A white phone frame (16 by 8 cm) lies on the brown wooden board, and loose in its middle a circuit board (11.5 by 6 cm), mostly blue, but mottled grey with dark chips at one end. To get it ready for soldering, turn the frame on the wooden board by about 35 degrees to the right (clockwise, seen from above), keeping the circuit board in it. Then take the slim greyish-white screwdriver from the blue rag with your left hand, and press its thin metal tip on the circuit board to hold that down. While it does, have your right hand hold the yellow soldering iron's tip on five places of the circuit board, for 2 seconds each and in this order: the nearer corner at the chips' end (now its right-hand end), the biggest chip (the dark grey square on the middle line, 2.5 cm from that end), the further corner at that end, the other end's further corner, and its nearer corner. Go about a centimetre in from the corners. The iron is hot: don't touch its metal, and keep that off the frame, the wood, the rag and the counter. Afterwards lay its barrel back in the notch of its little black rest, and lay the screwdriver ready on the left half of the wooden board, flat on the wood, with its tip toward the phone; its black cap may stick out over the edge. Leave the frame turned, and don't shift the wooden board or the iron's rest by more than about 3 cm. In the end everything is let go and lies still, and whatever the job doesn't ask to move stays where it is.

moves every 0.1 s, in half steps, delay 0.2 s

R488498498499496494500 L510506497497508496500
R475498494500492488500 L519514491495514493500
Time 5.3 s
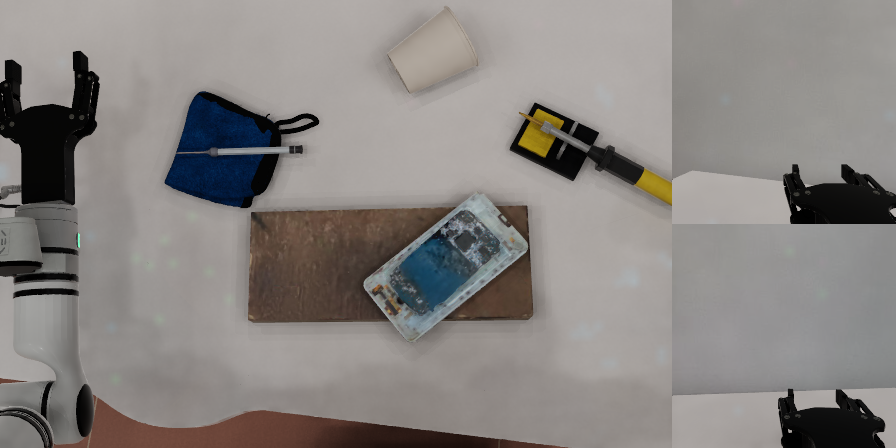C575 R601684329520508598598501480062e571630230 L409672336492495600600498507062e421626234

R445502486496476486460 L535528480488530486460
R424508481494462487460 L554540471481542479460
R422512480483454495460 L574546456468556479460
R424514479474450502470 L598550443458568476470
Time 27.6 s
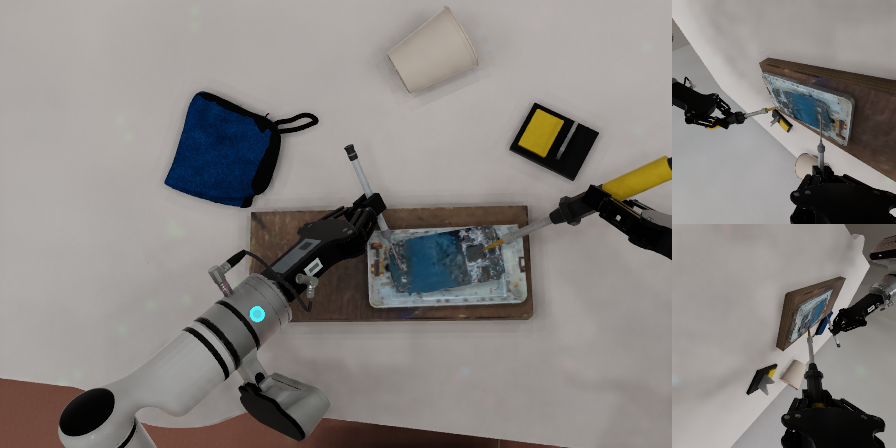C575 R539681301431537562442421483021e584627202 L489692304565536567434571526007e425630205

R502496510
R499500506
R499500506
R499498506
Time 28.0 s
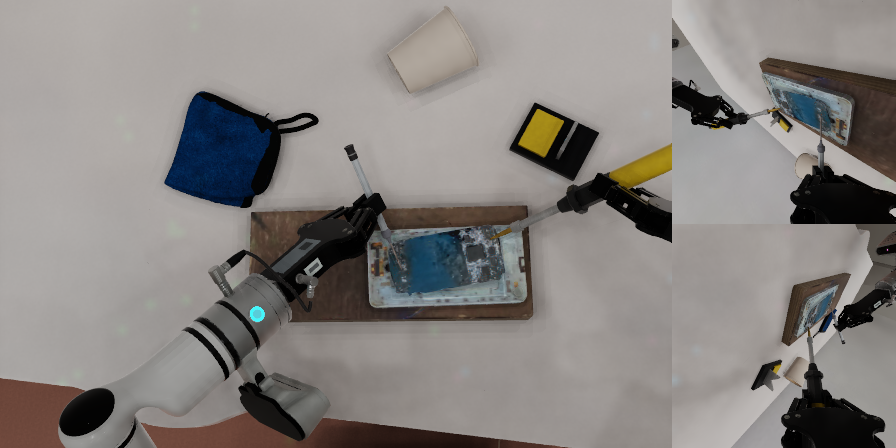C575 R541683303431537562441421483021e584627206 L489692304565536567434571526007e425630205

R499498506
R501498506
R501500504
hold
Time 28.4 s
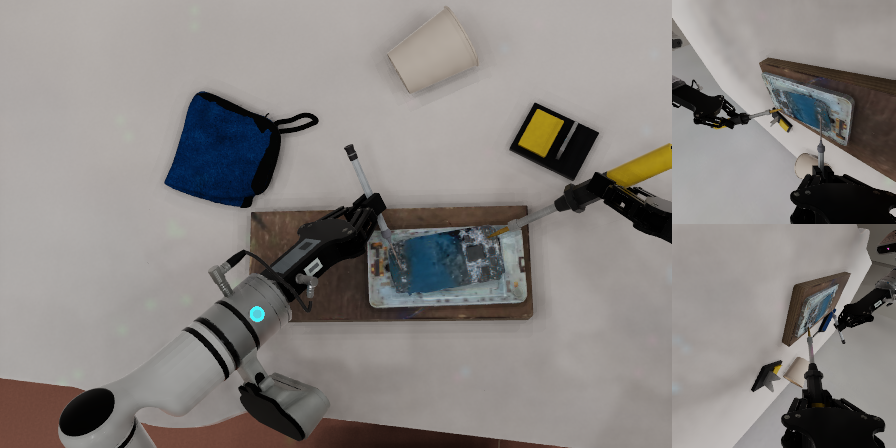C575 R541683304431536562442420482021e584627207 L489692304565536567434571526007e425630205

R503498504
R503498504
R503498504
R503498504
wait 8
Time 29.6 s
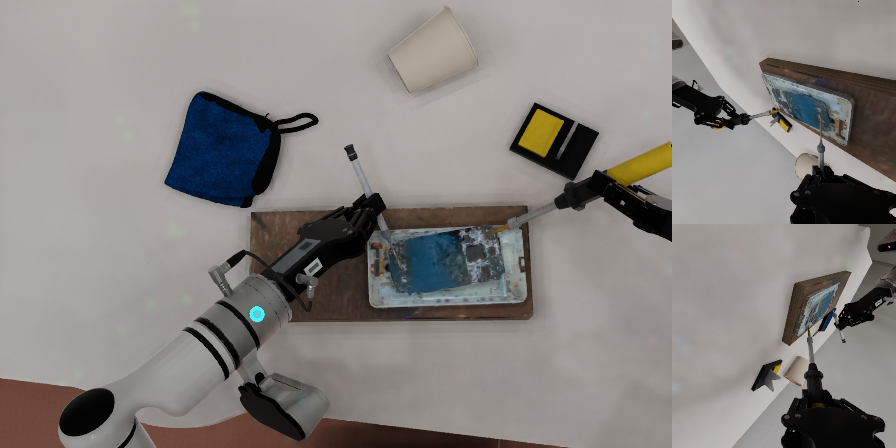C575 R541683304431536563442420482021e584627207 L489692304565536567434571526007e425630205

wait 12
R500492500
R500482500
R491482495
R483488495
R456494491
R431496486
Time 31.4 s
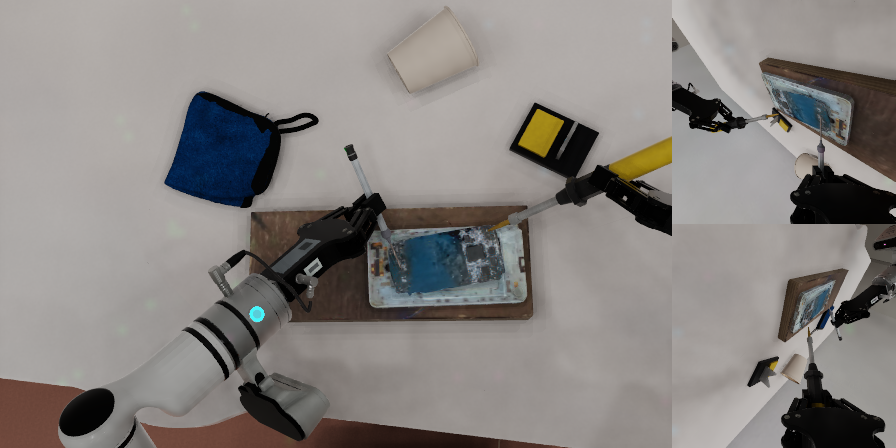C575 R541680305431536563442420482021e584627206 L489692304565536567434571526007e425630205

R417498484
R421500486
R438500489
R456498492
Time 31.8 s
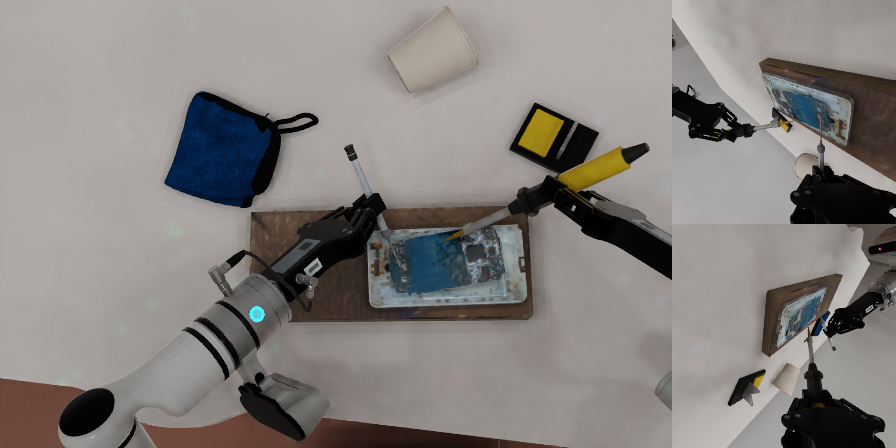C575 R527680302431537563442421482021e580629201 L489692304565536567434571526007e425630205

R473502496
R479506497
R488510498
R488512498e504498501
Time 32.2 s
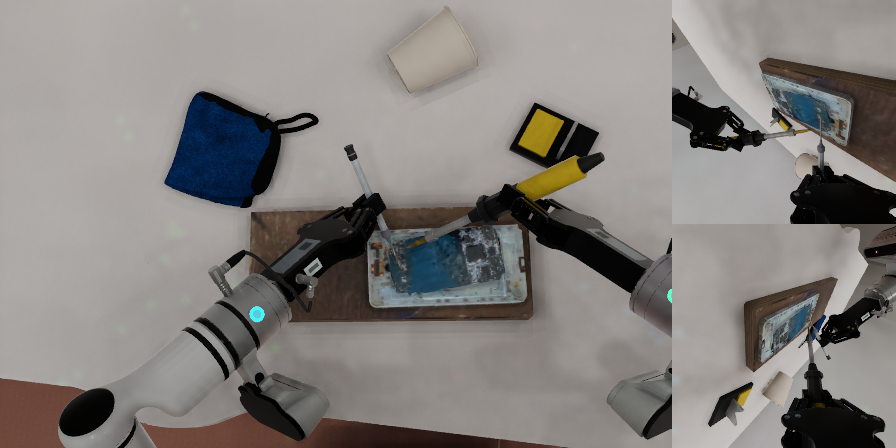C575 R520680301431536563442421482021e576630199 L489692304565536567434571526007e425630205

R491510497e510496502
R498506498
R500506500
R496502499
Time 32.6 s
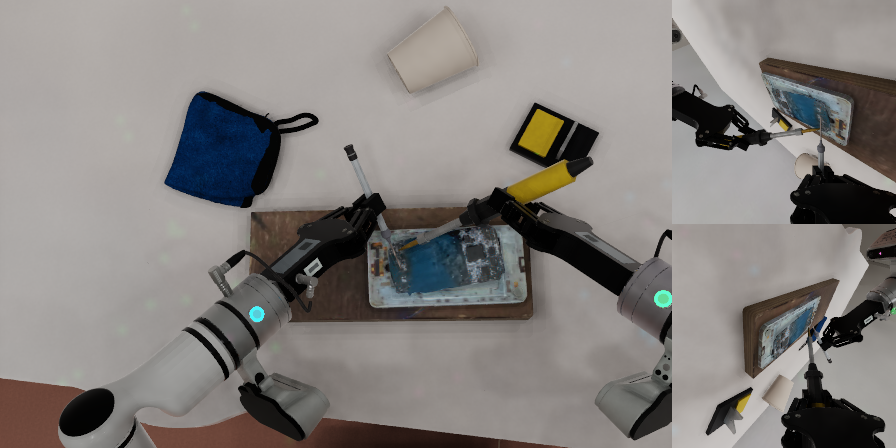C575 R518682301431536563442420482021e576630199 L489692304565536567434571526007e425630205

R496502499
R496502499
R496500499
hold
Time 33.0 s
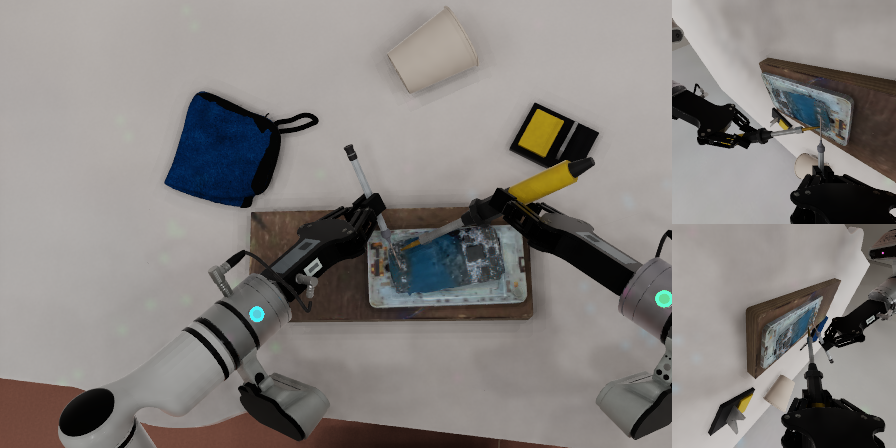C575 R518683301431536563442420483021e576630199 L489692304565536567434571526007e425630205

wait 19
R504492499502502500490
R508484499
R516482498
R523486492
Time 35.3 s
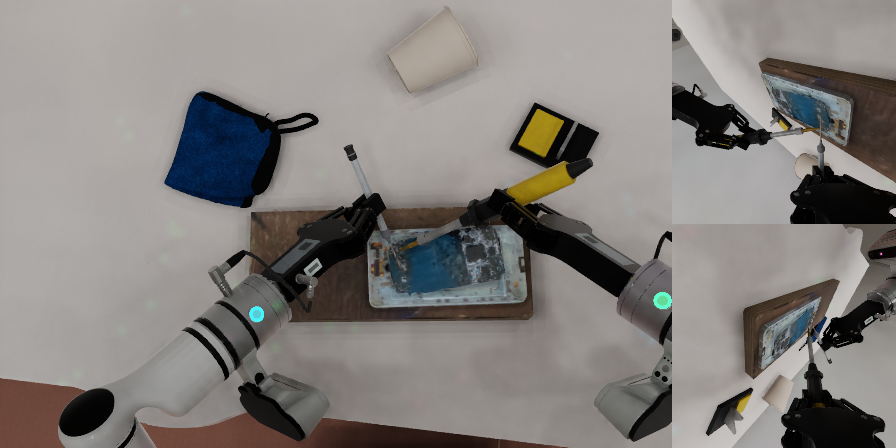C575 R518682300431536563442420482021e576630199 L489692304565536567434571526007e425630205

R526494482
R523496476
R512500472
R502500471
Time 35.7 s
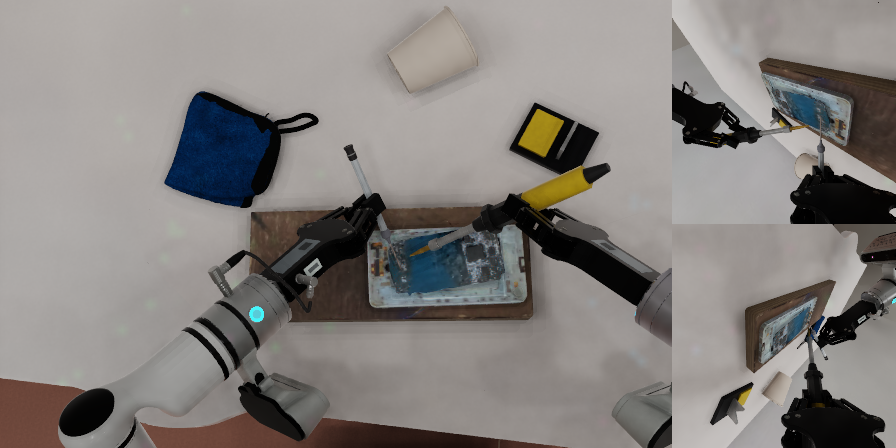C575 R521679298431535563442420482021e578629196 L489692304565536567434571526007e425630205

R496502476
R493500483e504494485
R493504491e505496493
R496508499
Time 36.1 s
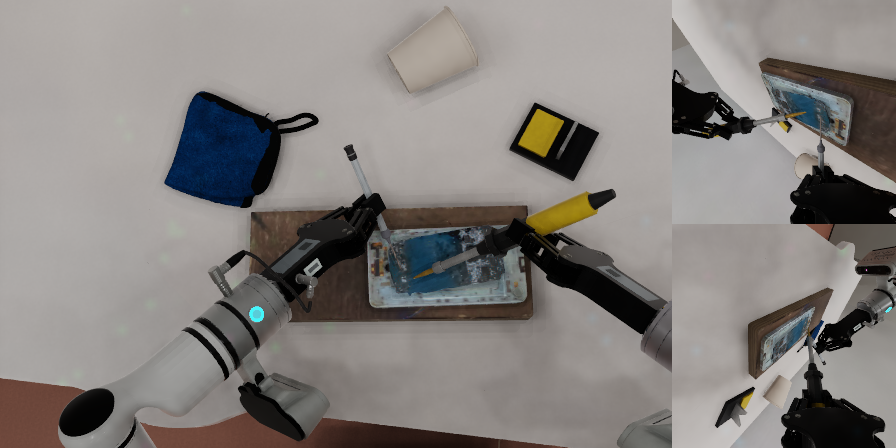C575 R521680292431536563442420482021e577627191 L489692304565536567434571526007e425630205

R498512500
R494510501
R498508500
R500506502
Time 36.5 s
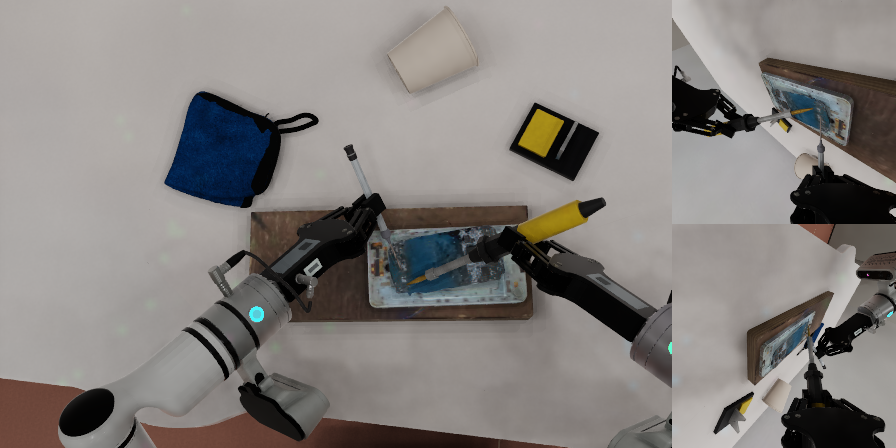C575 R520682291432536564442421482021e576627190 L489692304565536567434571526007e425630205

R500504502
R503502504
R503500504
R503500504e510496502
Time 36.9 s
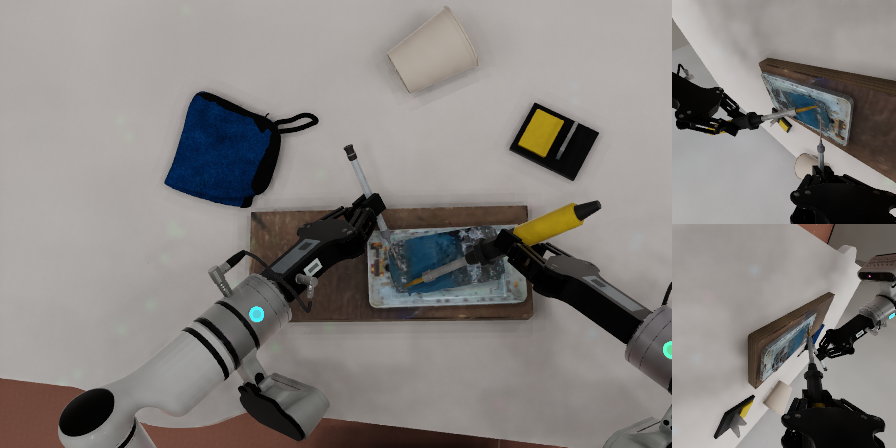C575 R519683291431536563442420482021e576628191 L489692304565536567434571526007e425630205

R504500501
R506500501
hold
hold
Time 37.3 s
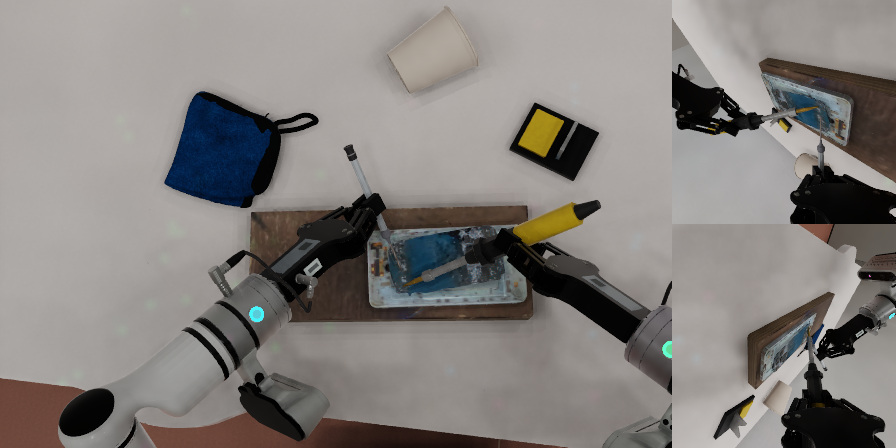C575 R519683291431535564442420482021e577627191 L489692304565536567434571526007e425630205

hold
hold
hold
hold
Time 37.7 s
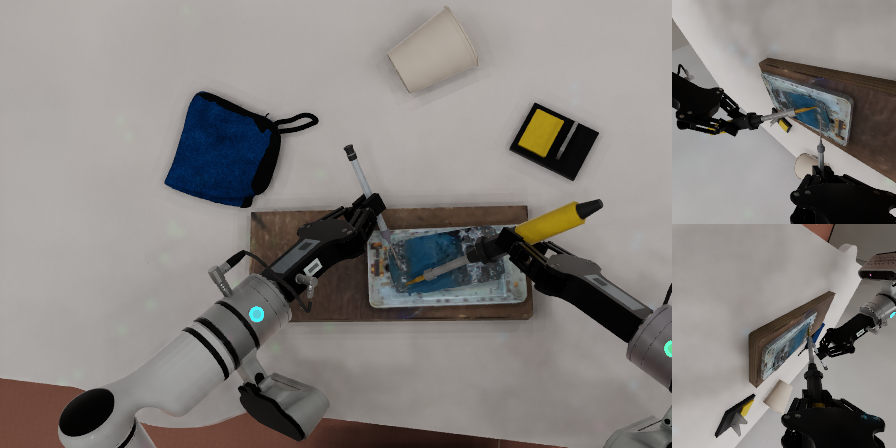C575 R519683291432535564442420482021e577627191 L489692304565536567434571526007e425630205

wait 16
R500492500 L500492500498502500493
R500482500 L500482500
R500462502 L496482501490516498493
R500448500 L496486501481528493494e404472585
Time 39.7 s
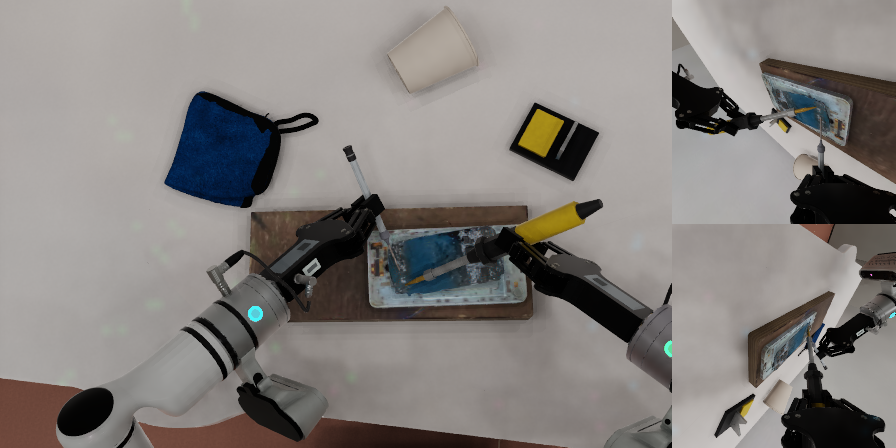C575 R519682291432536564442420482021e578627191 L488692303565537567434571524007e422629207

R518450513489508508490 L487488508470536501494
R536458527476518514490 L485492506455538507494
R550490537470522517490 L476488514458530518494
R552518539467524519490 L479488509457516523494
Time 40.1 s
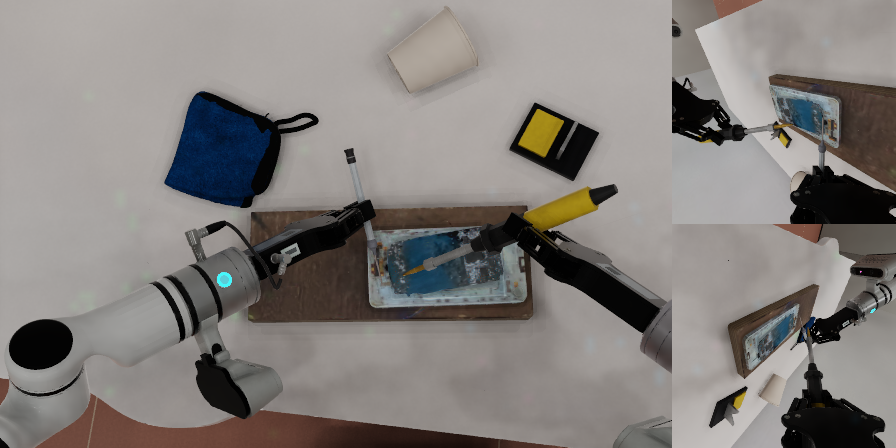C575 R520674292432536564445417488021e583624190 L487693302574546549439577519007e407624220

R555534540459528522490 L486490502463504526494
R550532537461528522490 L488488502472494527494
R548534533463526522490 L490490500477488524494
R545534530461526522490 L490490502481484521494
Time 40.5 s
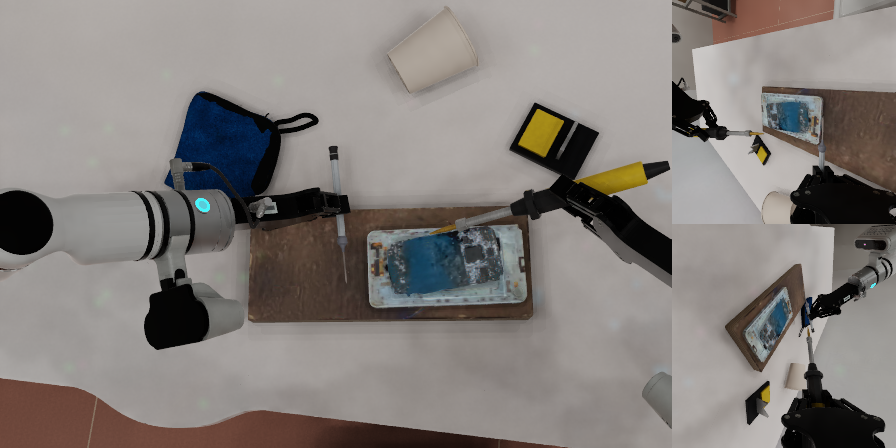C575 R531676300438544566460411522021e592620197 L480695303568570523429570499007e398605248

R540530524459528522490 L496492499483482519494
R540528524463528522490 L498492498483482519494
R538526523463526522490e515488542 L499492494485478521494
R533526519459526524490 L499494492485476521494
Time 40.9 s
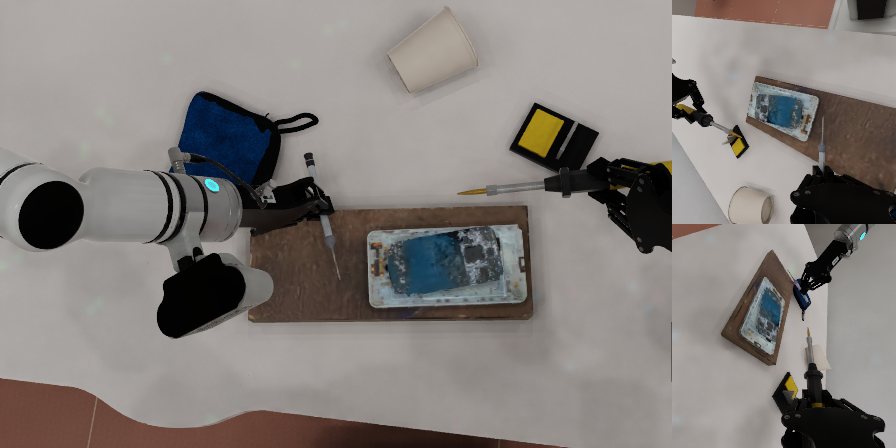C575 R541684306444554563488420558021e598616207 L475695302550585518420553472007e403587265

R527520518461526524490 L491502483482468525494
R525520516461528524490 L483508478480460527494
R522518513461528524490 L480512473478454530494e549504517
R520514513461528524490 L475514469477444532494e552518512
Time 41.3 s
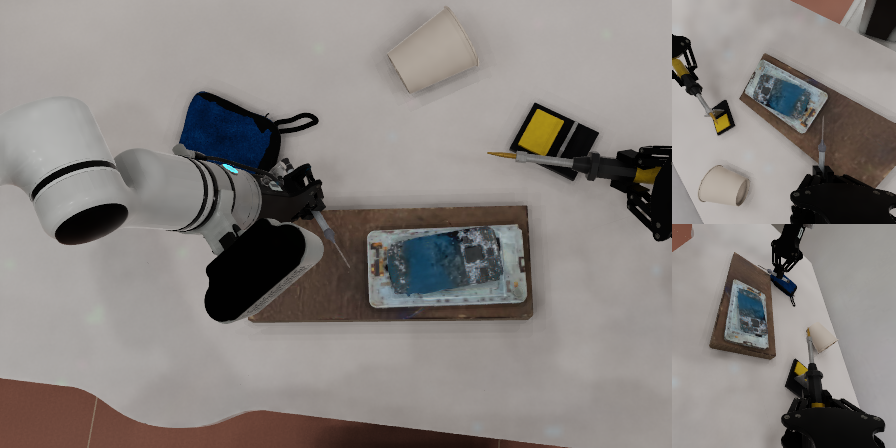C575 R548690309446562557516441579021e600614216 L472695303532593518425536445007e414578272

R516512514461526522490 L475516465478440530494
R514512514461524522490 L476518463480440529494
R508528513470520519490 L485516466482446527494
R501546508480514513490 L489516465483450523494e552546494
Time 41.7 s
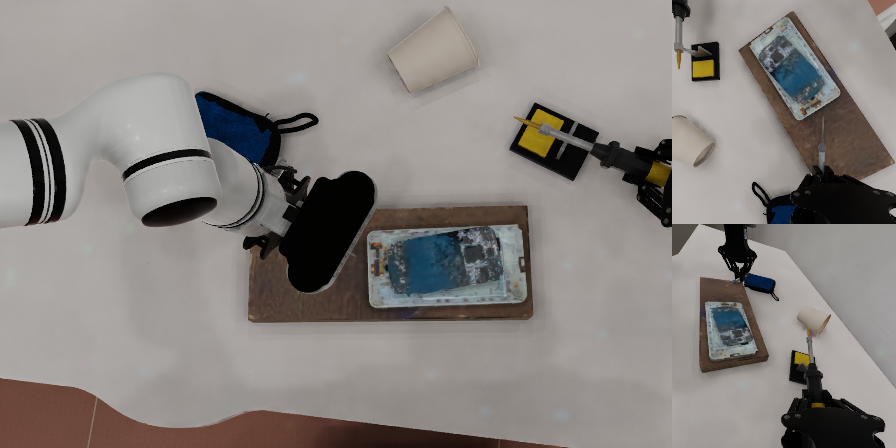C575 R552694311446569548541472587021e600611225 L466698300505599513453514413007e424581275

R490542502489506510490 L493520467488464516494e532552487
R486530504497502507490 L486528464490478514494
R488520502 L494524473491490507494
R490516500 L503520479494498503494
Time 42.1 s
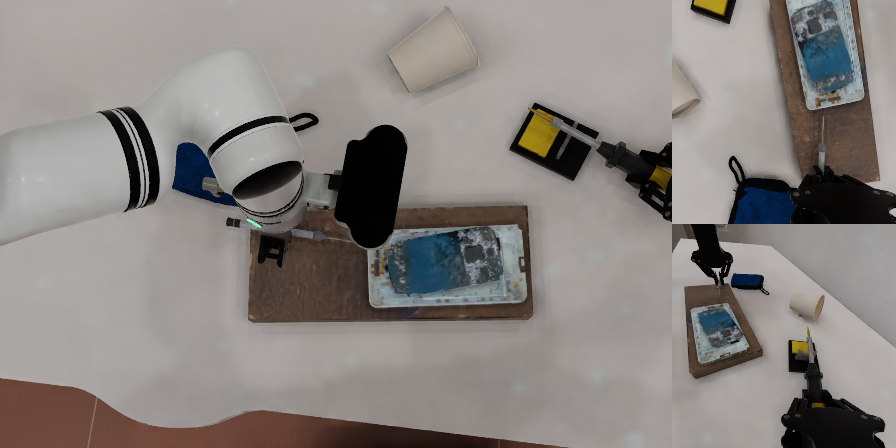C575 R555702312445571544550485586021e596613233 L464700298491599505481503402007e433587274

R492506501 L503512481e501524492
R492500501 L502506484e497518492
R492496503 L495504483
R494496503 L498500484
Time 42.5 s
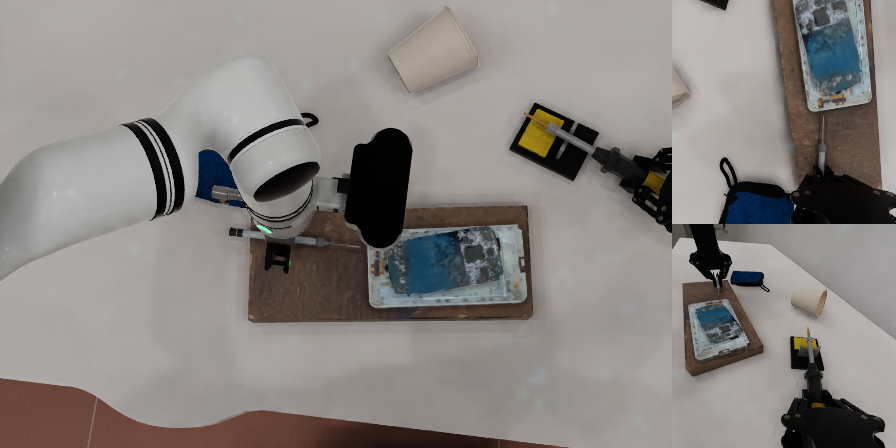C575 R554706312444571544550486586021e593615235 L464704296488599503485501401007e436592273

R494498503 L500500484
R494498501 L500500486
R496498501 L500500490
L499498494
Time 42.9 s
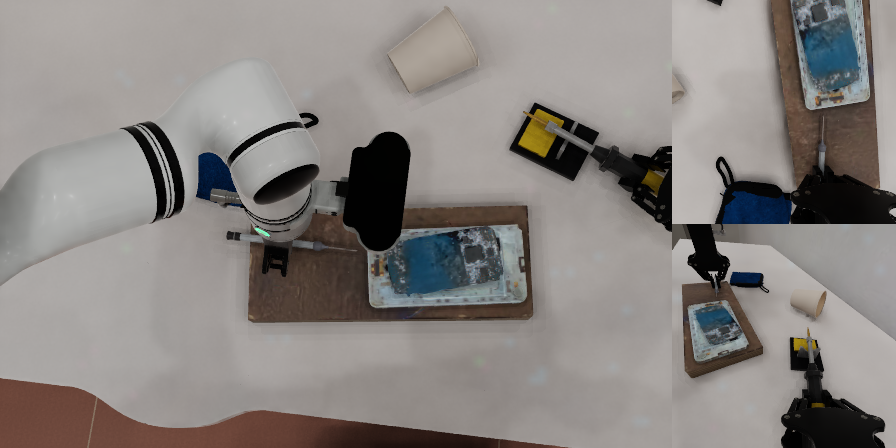C575 R554706313444570544550486585021e592616235 L463704295487599502485500401007e436593272

hold
hold
hold
hold
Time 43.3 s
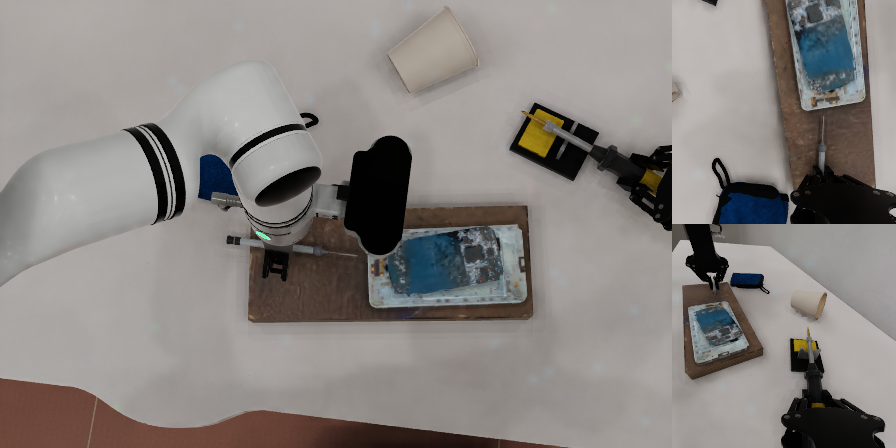C575 R553705313444570544550486585021e592616235 L464704294487599501485499401007e436593272

R500500500500500500517 L500500500500498500514
R500500500500500500517 L500500500500500500511
R500500500500500500514 L500500500500500500508
hold
hold
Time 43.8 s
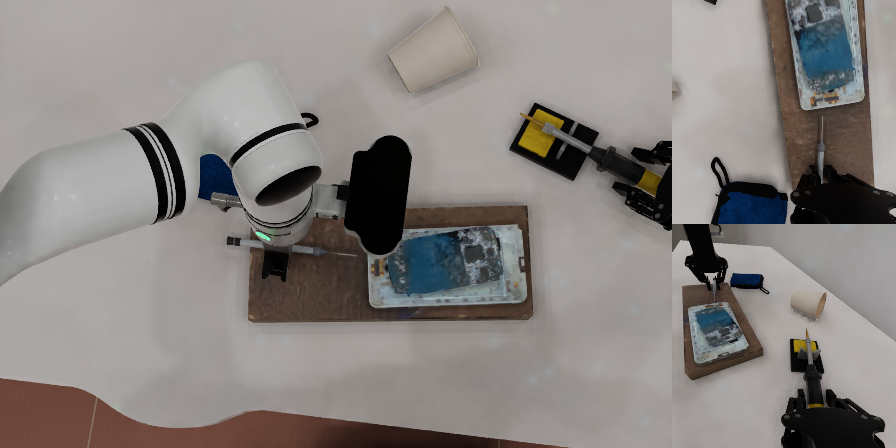C575 R553705313444570544550487585035e592616235 L463704294487599501485499401016e436592272

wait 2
R500488500 L500488502
R500476500 L500476502
R511450494 L502442500
R521430489 L502418498
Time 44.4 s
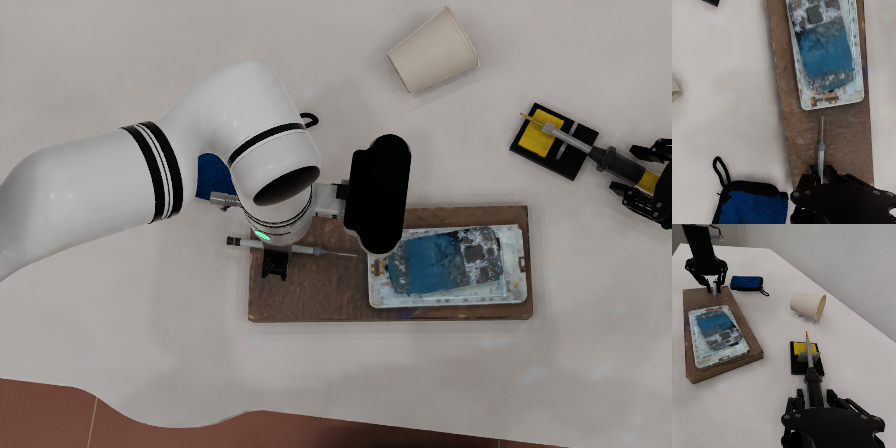C575 R552703313443570544551488585036e594614234 L464703294487599501485500401016e435591273

R534422483 L501408504e476448514
R541426478 L499408504e479450511
R533448481 L498432502
R523466488 L498456502
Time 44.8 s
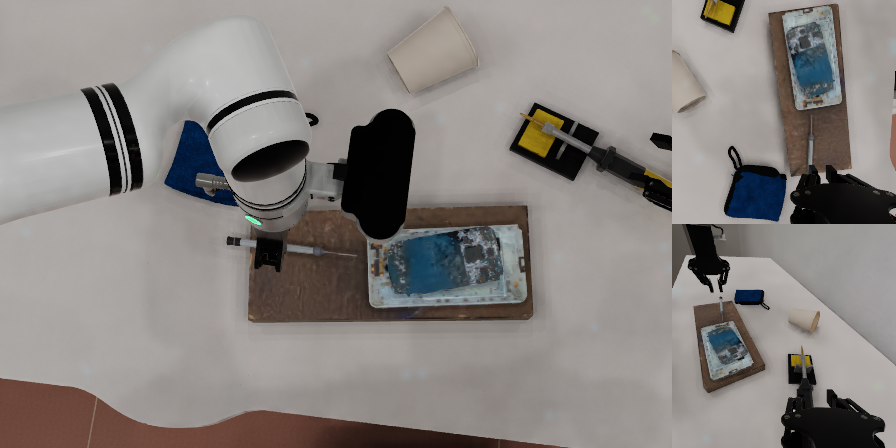C575 R554691311443569544551488585036e602608229 L465689294488599501486499401017e432584275

R511484492 L498478498
R506496497 L500492498
L499498496
L499498496
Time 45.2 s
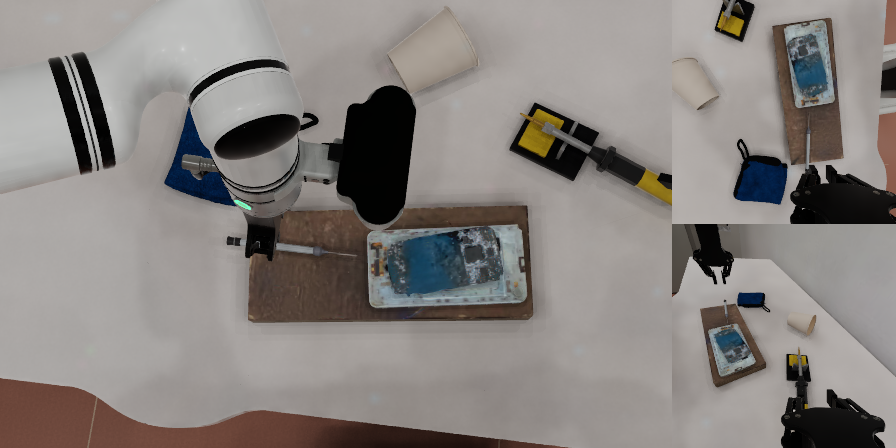C575 R558683308444570544550487585036e607602225 L465680294487599502485500401017e430578276

L499498496
hold
hold
hold
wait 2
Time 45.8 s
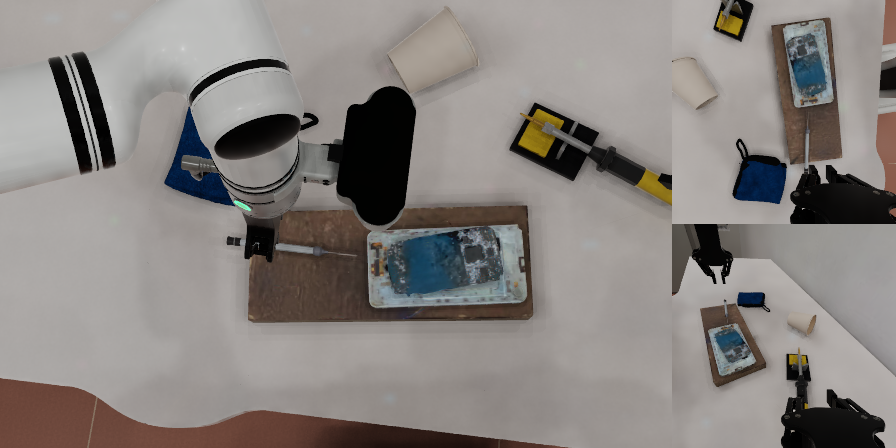C575 R559683308444570544550487585036e607602225 L465679294487599501485499401017e430578276

hold
hold
hold
hold
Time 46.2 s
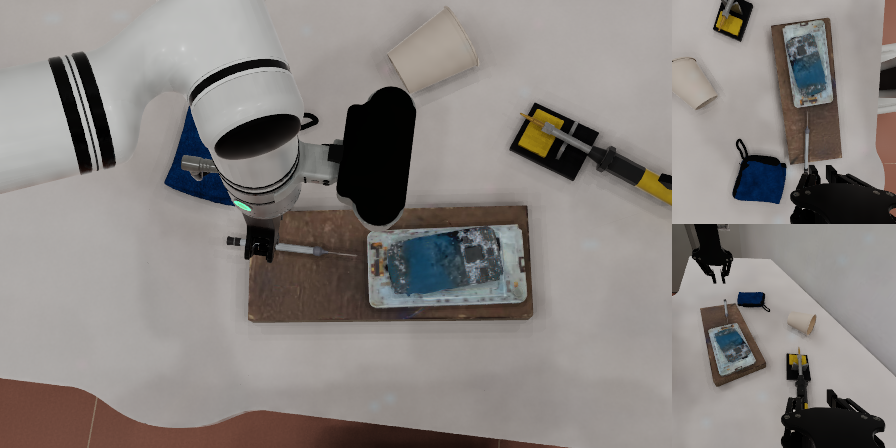C575 R559683308444570544550487585036e607602225 L465679294487599501485499401017e430578276

hold
hold
hold
hold
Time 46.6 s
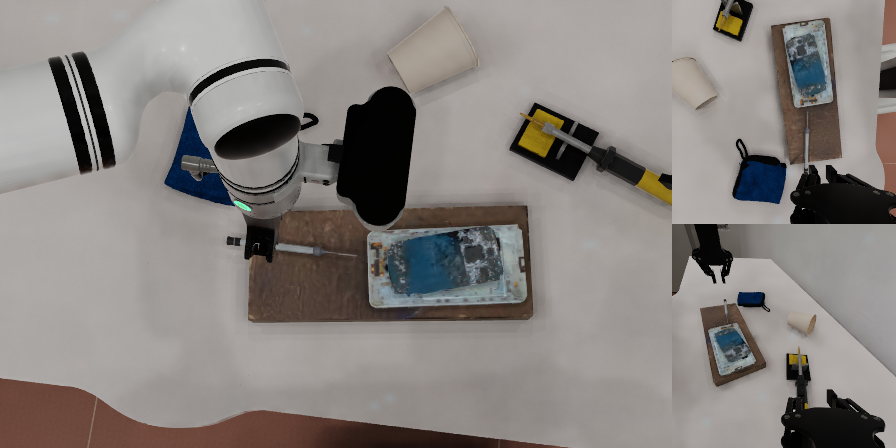C575 R559683308444570544550487585036e607602225 L465679294487599501485499401017e430578276

hold
hold
hold
hold
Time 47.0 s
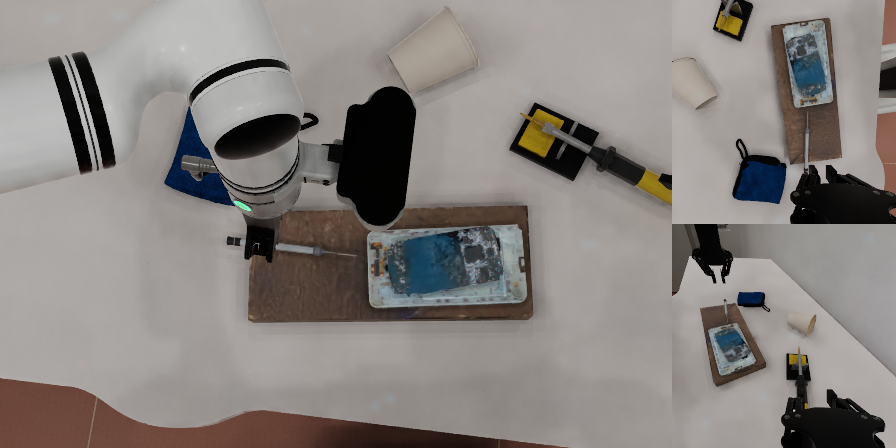C575 R559683308444570544550487585036e607602225 L465679294487599501485499401017e430578276

done
